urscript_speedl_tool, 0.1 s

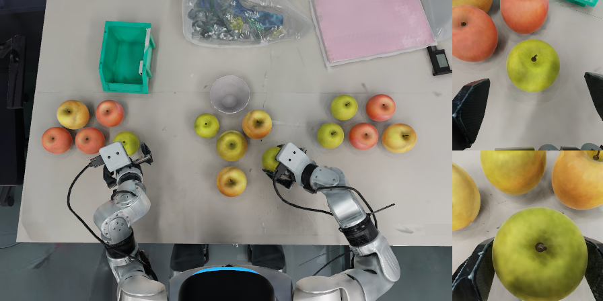R 107 801 132, -64 65 41, 56 3 83, 64. L -251 781 145, -31 64 71, 91 -2 41, 82. Camera 852, -1 98 19, 100 1 0

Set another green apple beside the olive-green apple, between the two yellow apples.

speedl(in_tool([0.000, 0.000, 0.000, 0.00, 0.00, 0.00]), a=5) # right
rq_move(101) # right
speedl(in_tool([0.006, -0.001, -0.001, 0.00, 0.00, 0.00]), a=5) # left
rq_move(1) # left
